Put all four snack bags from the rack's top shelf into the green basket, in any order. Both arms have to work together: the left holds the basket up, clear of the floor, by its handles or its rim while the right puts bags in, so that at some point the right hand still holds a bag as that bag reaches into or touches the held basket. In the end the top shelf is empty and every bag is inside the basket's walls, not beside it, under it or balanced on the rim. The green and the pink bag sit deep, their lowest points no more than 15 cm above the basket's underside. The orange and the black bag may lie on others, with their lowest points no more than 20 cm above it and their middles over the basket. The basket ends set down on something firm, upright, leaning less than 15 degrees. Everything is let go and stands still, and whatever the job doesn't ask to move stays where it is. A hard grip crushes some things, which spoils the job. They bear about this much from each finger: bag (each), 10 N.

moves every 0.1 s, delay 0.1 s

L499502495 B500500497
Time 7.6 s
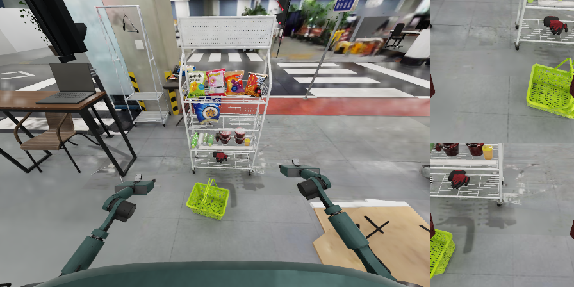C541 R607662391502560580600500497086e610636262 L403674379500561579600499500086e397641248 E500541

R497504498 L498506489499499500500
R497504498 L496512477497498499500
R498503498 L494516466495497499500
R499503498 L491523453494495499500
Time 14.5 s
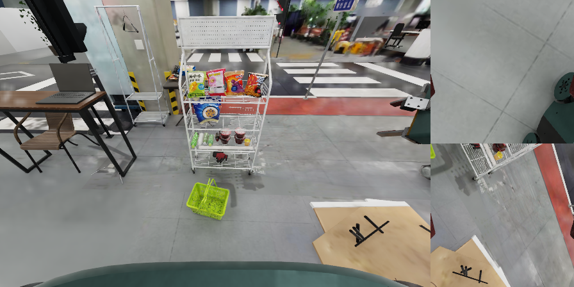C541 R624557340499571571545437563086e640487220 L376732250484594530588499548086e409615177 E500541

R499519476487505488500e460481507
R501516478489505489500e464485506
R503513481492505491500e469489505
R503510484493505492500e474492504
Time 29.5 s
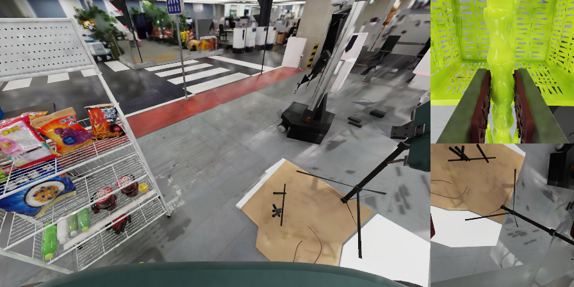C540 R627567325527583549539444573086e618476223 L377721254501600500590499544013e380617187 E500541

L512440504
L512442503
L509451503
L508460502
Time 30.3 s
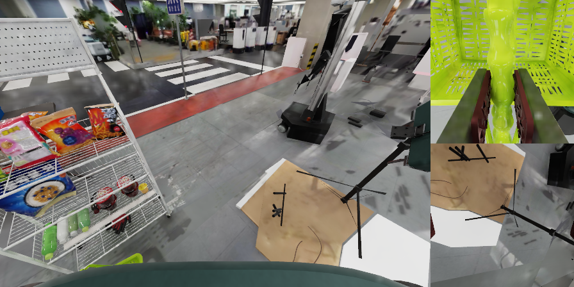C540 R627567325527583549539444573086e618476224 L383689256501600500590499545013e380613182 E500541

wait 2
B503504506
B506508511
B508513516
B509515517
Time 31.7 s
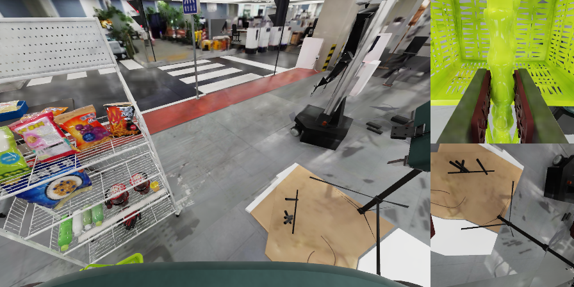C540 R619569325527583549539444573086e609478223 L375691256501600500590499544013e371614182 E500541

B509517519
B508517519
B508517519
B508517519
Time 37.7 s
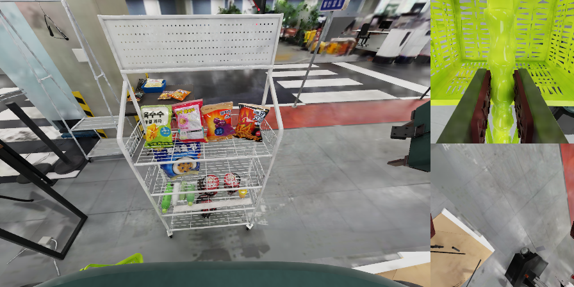C540 R619569326527583550538444573086e611479224 L376691254501600500589499545013e374615180 E500541

B509517519
B509517520
B509517520
B509517519
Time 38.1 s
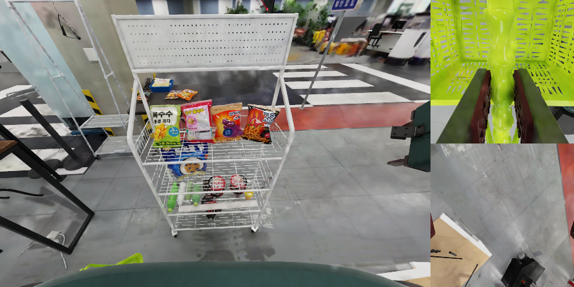C540 R618568328526583550537444574086e612478226 L377690252501600500588499547013e375614178 E500541

B509517519
B509517519
B509517519
B509517519
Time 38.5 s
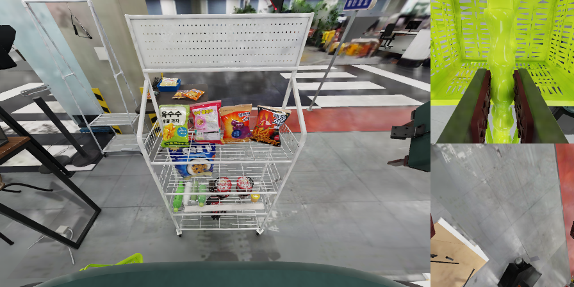C540 R618569330526583550538444573086e611479228 L376691256501600500589499546013e373615182 E500541

B509517519
B510516519
B510516519
B510516519
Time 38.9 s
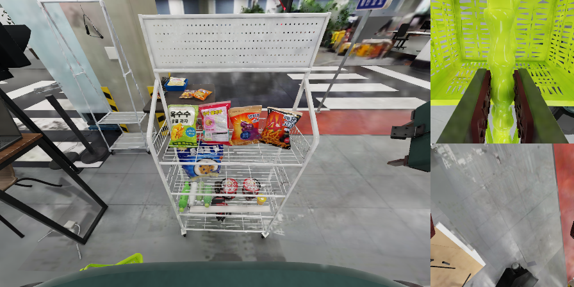C540 R621569328527583550539444573086e612478226 L377691256501600500589499545013e374615182 E500541

B509517519
B509517520
B509517520
B509517519
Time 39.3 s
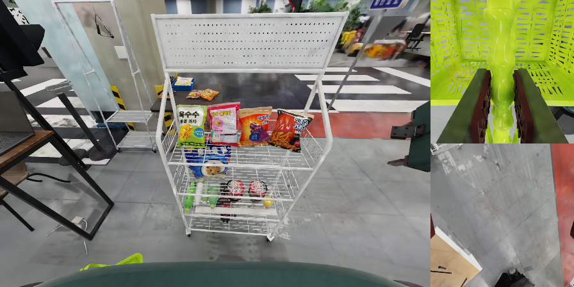C539 R618568327526583550538444574086e611477225 L376690253501600500589499546013e374614179 E500541

B509517519
B509517519
B509517519
B510516519
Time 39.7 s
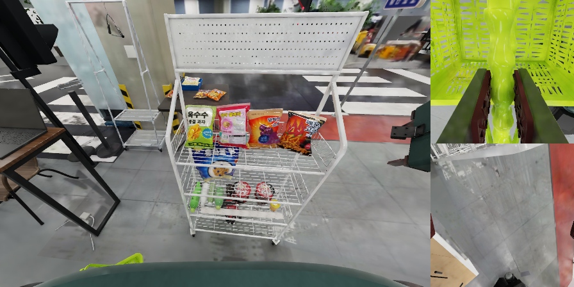C541 R618569322527583550538444573086e610478220 L376691250501600500589499546013e373614176 E500541

B510516519
B510516519
B509517519
B509517520
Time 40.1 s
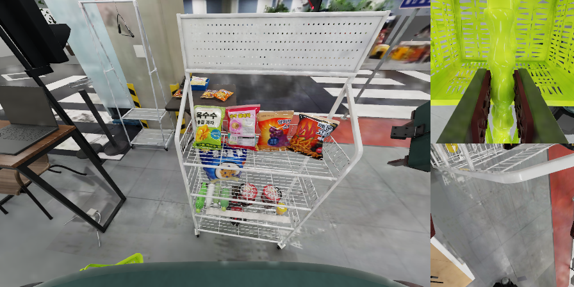C540 R618567327527583549539444573086e609477225 L375689256501600500589499545013e371613182 E500541

B509517520
B509517520
B509517519
B510517519
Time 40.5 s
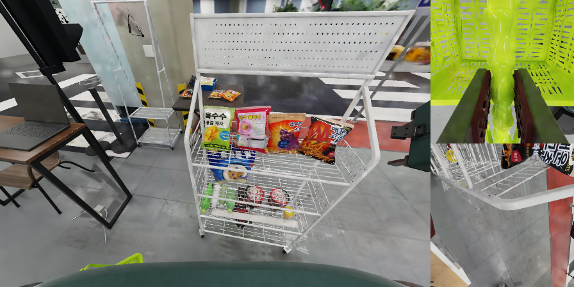C541 R620569323527583549539444573086e611478221 L377691252501600500589499545013e374615178 E500541

B510516519
B510516519
B509516519
B509517519
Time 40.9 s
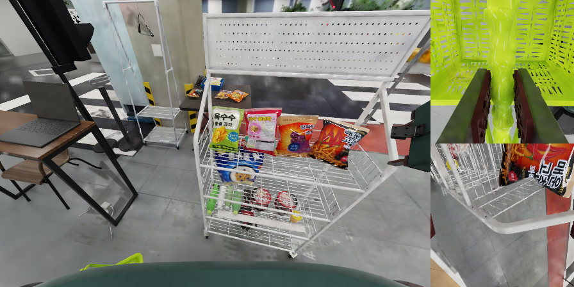C540 R620566328526583550538444573086e613475226 L378688255501600500589499546013e375611181 E500541

B509517519
B510517519
B510517519
B510516519
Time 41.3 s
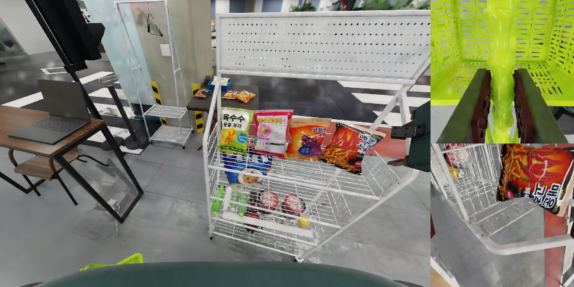C541 R621568325527583550538444573086e613478223 L378690253501600500589499545013e375614179 E500541

B509516519
B509516519
B509517520
B510517520
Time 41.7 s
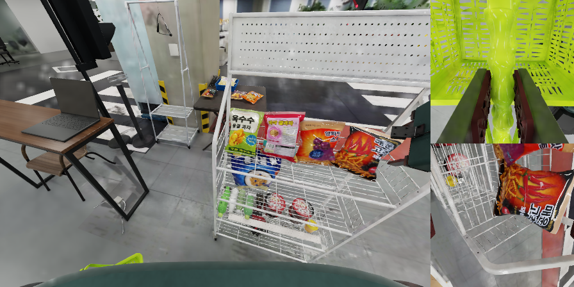C541 R625569325527583550539444573086e617478223 L382691253501600500589499545013e379614180 E500541

B510517519
B510517519
B510516519
B509516519
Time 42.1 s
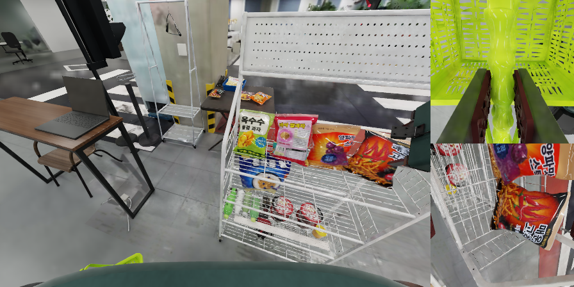C540 R622569325527583550539444573086e614478223 L379691253501600500589499545013e376614179 E500541

B509516520
B509516519
B510517519
B510517519
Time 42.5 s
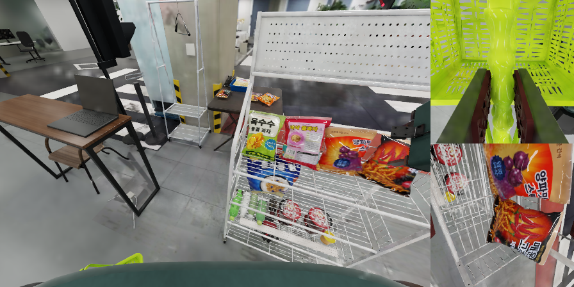C540 R622571326527583550538444573086e614481224 L379694253501600500589499545013e376617180 E500541

B510517519
B510517519
B509516519
B507512514
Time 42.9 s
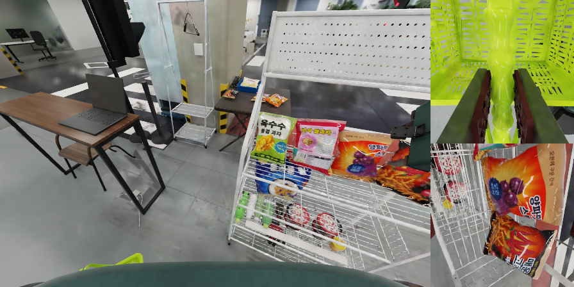C541 R617568323527583550538444573086e609477221 L374690251501600500589499546013e372613177 E500541

B505507509
hold
hold
hold
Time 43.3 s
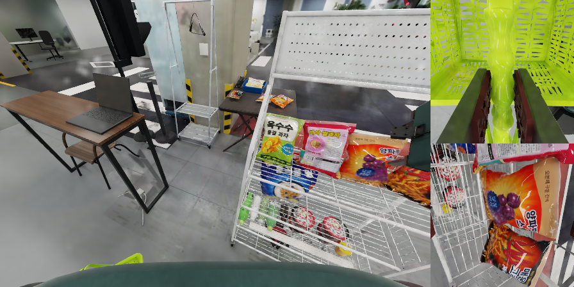C540 R623568324527583550539444573086e615478222 L381690252501600500589499545013e378614179 E498540

hold
hold
E305452
E305452
E347480
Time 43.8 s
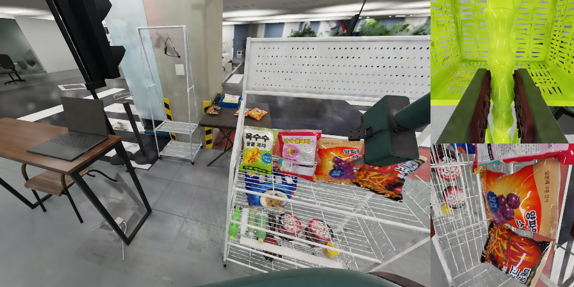C536 R608571340520583553528444578086e613481238 L376693237501600500582499557013e384617163 E484535

E417499
E477500
hold
hold
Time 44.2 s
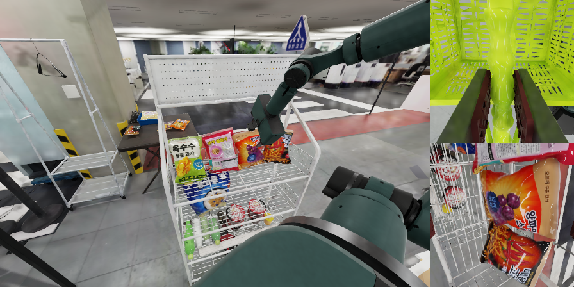C531 R539572381490583555485444581086e595481295 L392694174501600501542499591013e436618115 E461532

R494501499 L501498505500501500490
R488502498 L503497510
R476504497501499501500 L506492521500504500490
R465506496501498501500 L507488531500507500490
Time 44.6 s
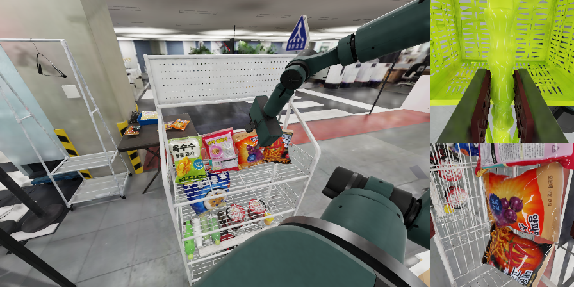C531 R534574379490583555485444581086e589480296 L394692178501600500545500589013e433622118 E461532

R452509495502497500500 L510483544500509500490
R443511494502496500500 L511480553500510500490
R438512493502496500500 L511478558501510501490
R437512493502496500500 L512477559501510501490
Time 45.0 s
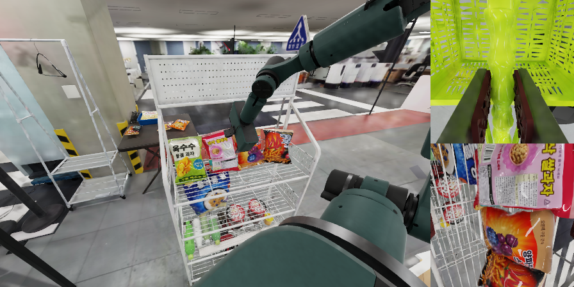C531 R512577377487581557482441579086e570479298 L400685198501600499557501582013e425635135 E461532

R437512492502496500500 L513477559501511500490
R437512492502496501500 L512476560501511500490
R438512493502496500500 L512476560501511501490
R439512493502496500500 L513476560502511501490
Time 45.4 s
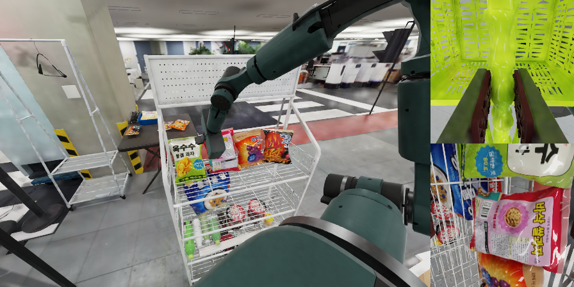C531 R485582375483579559478438576086e549483299 L406676222501600498570501572013e419645164 E461532

R449511493501497500500 L513477559501511500490
R458509494501497500500 L514477559501511500490
R472506497 L514476559501511500490
R483504498 L514476559501511500490
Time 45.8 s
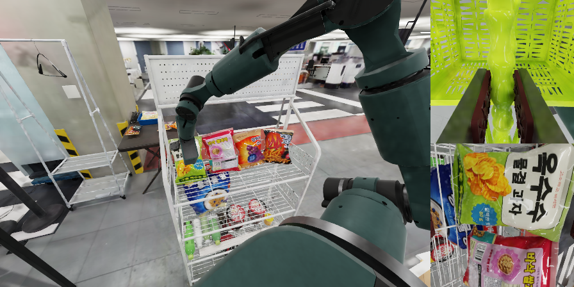C531 R468585373480578560475437574086e536488300 L411668243501600499579500561013e417645190 E461531

R493502499 L514475559501511500490
L514475559501511500490
L514476557501511500490
L514477556501510500490
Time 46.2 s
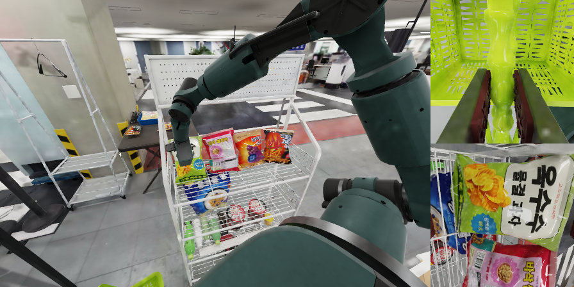C531 R465585373480578560475437574086e534489300 L418657269500600498589501546013e418636216 E461532

L512480548501509500490
L510482539501507500490
L506488525500505500490
L504492516500503500490
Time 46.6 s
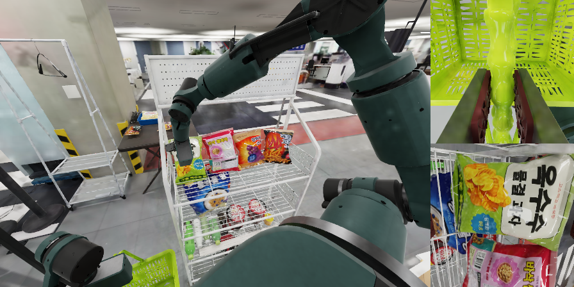C531 R465585373480578560475437574086e534489300 L422651285500600499593500537013e419627229 E461532

L502497508
L500499502
hold
hold
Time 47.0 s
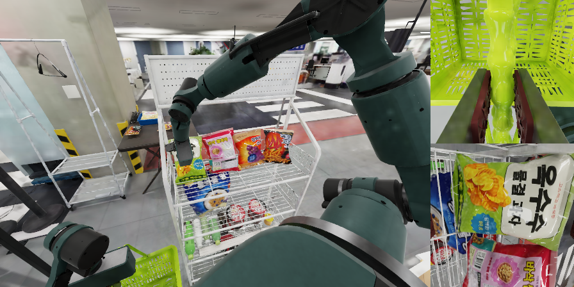C531 R465585373480578560475437574086e534489301 L423650287500600499594500535013e419625232 E461532

hold
R500501505
R499503511498501500500
R499507524495503499500
R498510535493504498500
R498513542492505498500
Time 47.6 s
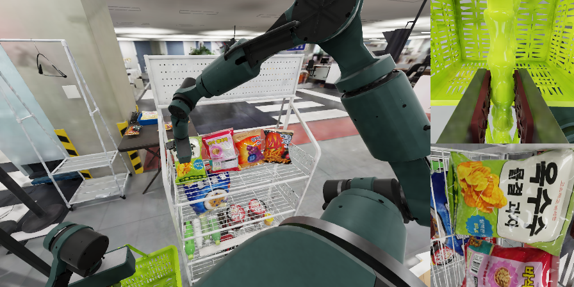C531 R464587380482581556476441577086e532491309 L423650287500600499594500535013e419625232 E461531

R498514546491506498500
R498513542492505497500
R498512537493504498500
R498510526495502499500
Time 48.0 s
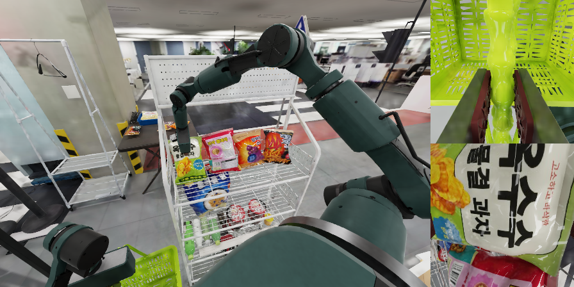C531 R462593399489588547481452586086e529500329 L423650287500600499594500535013e419625232 E461531

R497509519497501499500
R497508513497501499500
R497508511496500499500
R499507504495500499500
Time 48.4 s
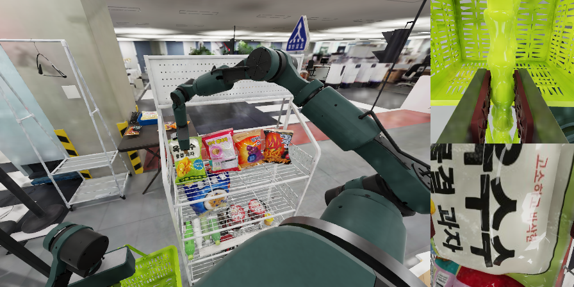C531 R461596406491590542481457588086e527507337 L423650287500600499594500535013e419625232 E461531

R501507497494500499500
R502506494494500499500
R502506493493500499500
R502506492492500498500
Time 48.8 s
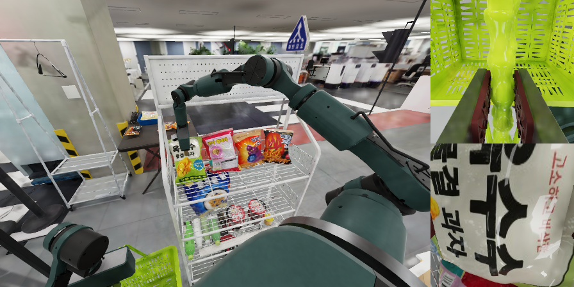C531 R462599404492593535480464591086e527510341 L423650287500600499594500535013e419625232 E461531

R502505491491500498500
R503505489491500498500
R504506488491500498500
R507507481490500498500
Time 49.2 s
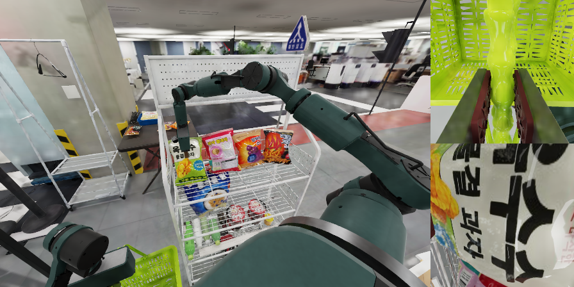C531 R463601400495597522480477595086e527513344 L423650287500600499594500535013e419625232 E461531

R509508475490500498500
R510508472490499498500
R511508471490499498500
R512507470489500498500
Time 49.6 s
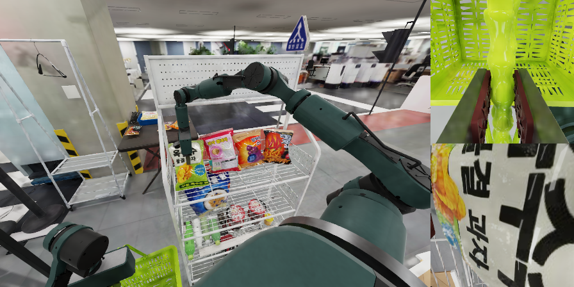C531 R467605389498600508479492597086e528513346 L423650287500600499594500535013e419625232 E461531

R513506470489499498500
R512505473490499498495
R511504474490499498495
R508501480492499498495
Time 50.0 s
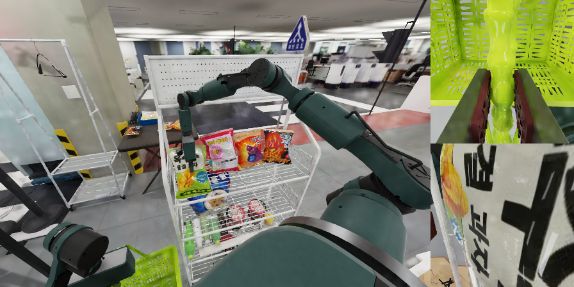C531 R472608377501600492478508597084e531512348 L423650287500600499594500535013e419625232 E461531

R505499485495500498500
R503496490496500499493
R502494493495500499495
R501492494494500499493
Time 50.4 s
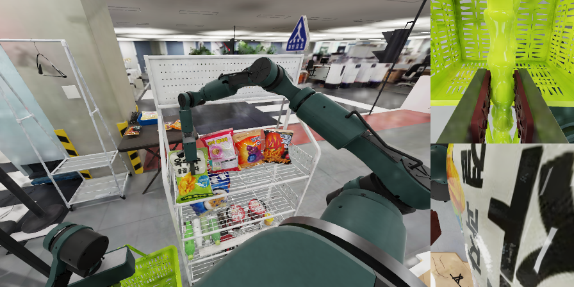C531 R474606371504599483478517596077e532512348 L423650287500600499594500535013e419625232 E461531

R501492497495499499493
R500496500497499499493
R499500502499500500493
R500501503500500500493
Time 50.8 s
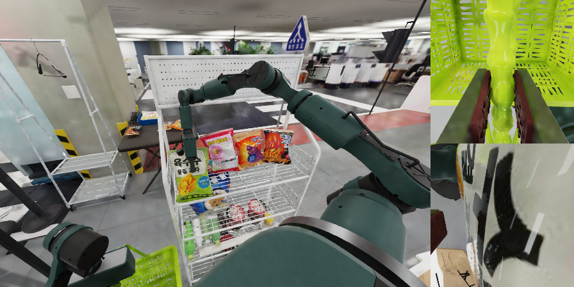C531 R474604371505598478478522595069e531514350 L423650287500600499594500535013e419625232 E461531

R500500503500500500493
R499500502500500500493
R499500501500500500493
R500500501500500500493
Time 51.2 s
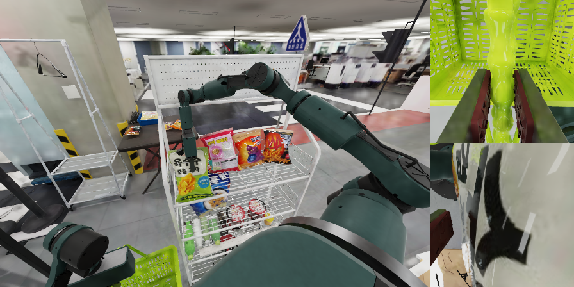C531 R474604372505598478478522595061e531515350 L423650287500600499594500535013e419625232 E461531

R500500501500500500493
R500500501500500500493
R500500500500500500493
R500500500500500500493
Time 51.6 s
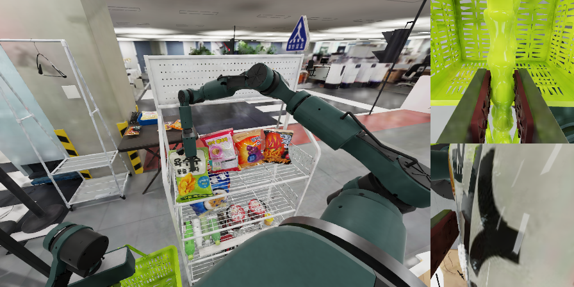C531 R474604372505598478478522595054e531515350 L423650287500600499594500535013e419625232 E461531

R500500500500500500493
R500500500500500500493
R500500500500500500495
R500500500500500500495
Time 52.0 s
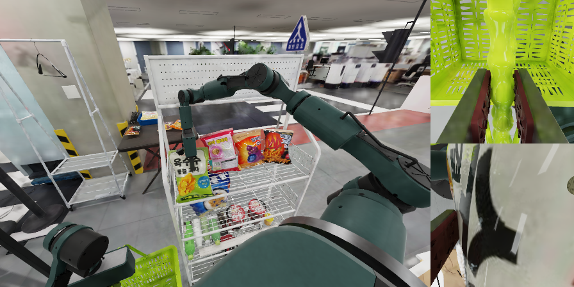C531 R474604372505597478478522595052e531515350 L423650287500600499594500535013e419625232 E461531

R501496501500499500507
R502491501
R505483501499499500500
R507476501
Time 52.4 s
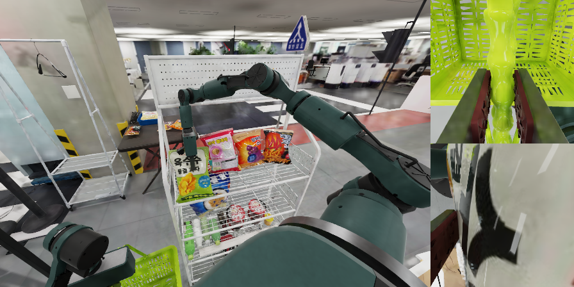C531 R475601372506597477477524594052e532514350 L423650287500600499594500535013e419625232 E461531

R508479494499502500500
R508484485499504500500
R509492472499509500500
R509497462499514501500
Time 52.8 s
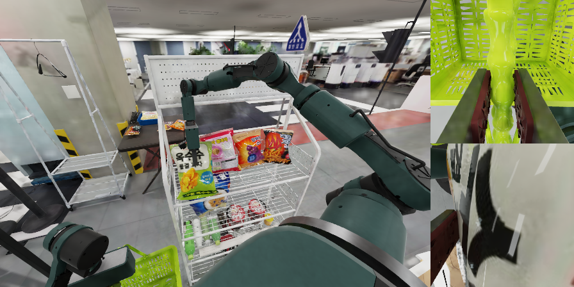C531 R478595367505597475481525595052e536508347 L423650287500600499594500535013e419625232 E461531

R511499454499516501500
R513498450498517500500
R514498446498519500500
R514499444498520500500
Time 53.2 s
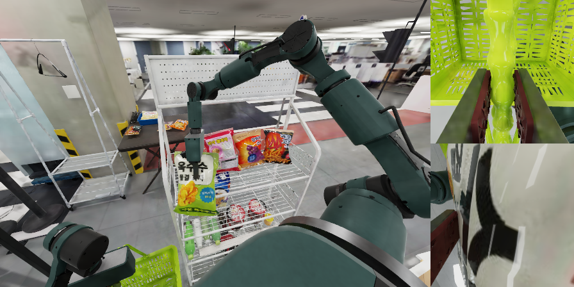C531 R483594347498596473506527596052e546496339 L423650287500600499594500535013e419625232 E461532

R511502445498521501500
R508505447498522501500
R501512453498524501500
R494519458498526502500
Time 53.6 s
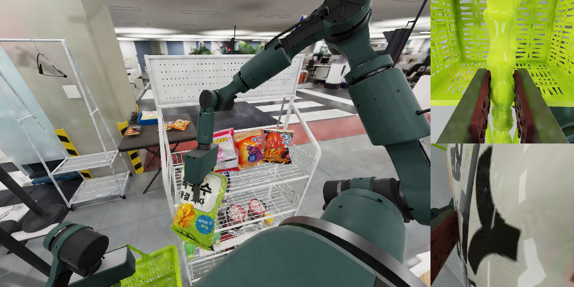C531 R486597322486595472541531586052e553487326 L423650287500600499594500535013e419625232 E461532

R486527466498528502500
R480532473498529502500
R477534479497528502500
R476535482497526502500
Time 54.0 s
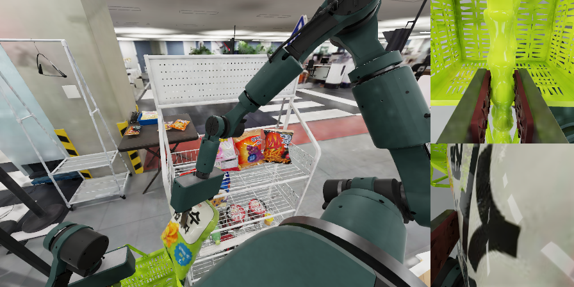C531 R479608312473594478569535564052e549487322 L423650287500600499594500535013e419625232 E461532

R477534485498522503500
R479533486498518504500
R481531488497513504500
R482530489496509505500
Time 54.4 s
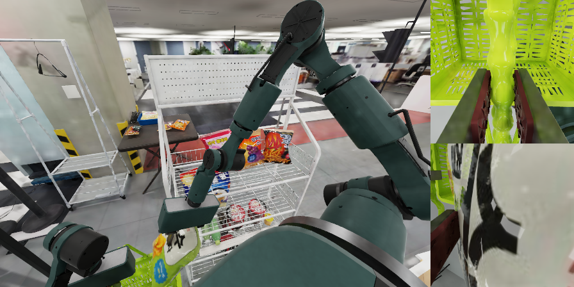C531 R470622306463591484582541540052e537496331 L423650287500600499594500535013e419625232 E461531

R481532491496506507500
R480534491496503507500
R480536490496501508500
R479537490496500509500
